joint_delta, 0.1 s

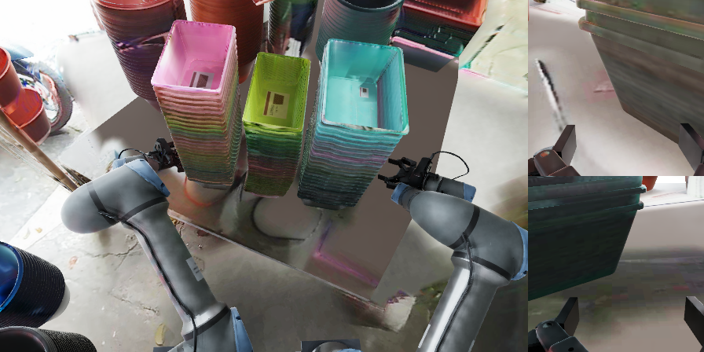R joints -124 -165 -71 -21 159 -77, 686 -522 83, 58 73 -36, 78 -63 0, 88. L joints -59 -164 -75 -29 25 87, 803 250 42, 48 -77 -42, -85 -53 0, 87. Camera 71 0 1188, 47 -3 -88, -4 -100 2

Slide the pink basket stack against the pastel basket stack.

L499503497502500497501
